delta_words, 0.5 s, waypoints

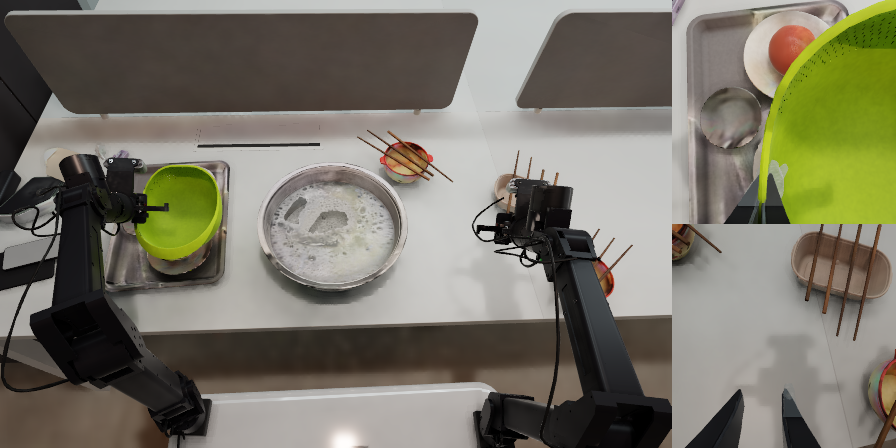R 377 708 445, 12 77 63, 99 -6 -12, 26. L -414 735 502, -1 82 57, 100 3 -2, 3. Camera 915, 1 84 54, 100 -2 0

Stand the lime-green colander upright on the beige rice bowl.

R right 76 down 24 near 21 tipnear 4 cw 14 tipleft 3 open 1 L left 35 down 17 away 2 cw 1 close 3
